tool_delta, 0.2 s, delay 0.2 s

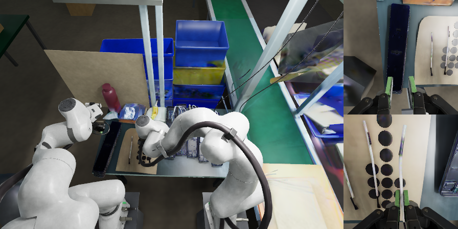R -129 1123 479, 0 100 3, 100 0 -1, 4. L -408 946 498, 0 98 17, 100 0 -4, 26. Camera 1197, 1 84 54, 100 -1 0

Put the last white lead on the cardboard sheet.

R508488559500497503496 L500500500500500500501
